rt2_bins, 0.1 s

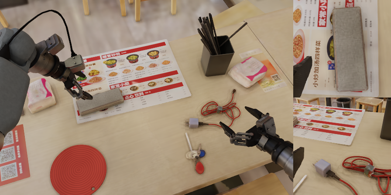R 416 -341 146, 92 23 -30, 24 -97 -1, 100. L 678 48 117, 2 -48 -88, -100 -3 0, 88. Camera 62 59 959, 51 -18 -84, -33 -94 0

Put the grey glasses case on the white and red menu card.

1 128 128 128 128 128 128 0 128 128 128 128 128 128 33
